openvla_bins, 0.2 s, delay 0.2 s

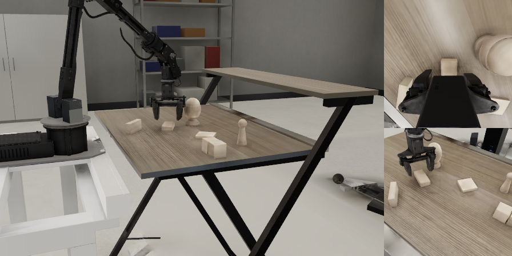R -68 -36 1042, 0 97 23, 100 2 -6, 51. Camera 252, 0 -97 -24

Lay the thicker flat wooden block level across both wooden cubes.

128 135 129 128 128 128 255
